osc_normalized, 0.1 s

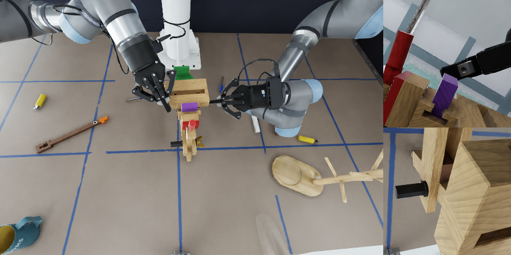R 572 -28 325, 62 41 -67, -20 91 37, 0. L 532 108 283, 5 -99 -9, -86 -9 50, 0. Camera 807 5 703, -41 7 -91, 6 100 5

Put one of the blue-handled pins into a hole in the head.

[-0.006, -0.007, 0.025, 0.000, 0.000, 0.000, 1.00, 0.000, 0.000, 0.000, 0.000, 0.000, 0.000, 1.00]
